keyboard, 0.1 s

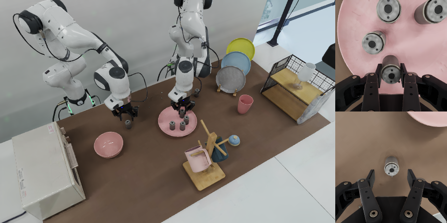R -226 1017 768, 0 100 0, -100 0 4, 62. L 84 1050 844, 0 100 0, -100 0 4, 32. Camera 1100, 0 78 63, 100 0 0

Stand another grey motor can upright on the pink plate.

R> x1 L> x32
